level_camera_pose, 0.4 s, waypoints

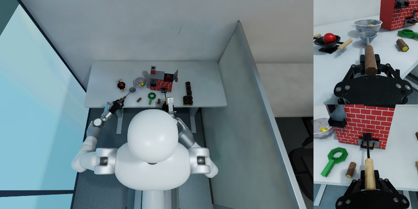R 91 1137 599, -11 42 90, 99 0 12, 18. L -273 1199 653, 62 -6 78, 78 0 -62, 18. Camera 1228, 1 89 46, 100 -1 0
R523784400489542590599500512018 L432800413562494578578500438018

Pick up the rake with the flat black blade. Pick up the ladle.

R523784400489542590599500512000 L432801413562493578578500438034
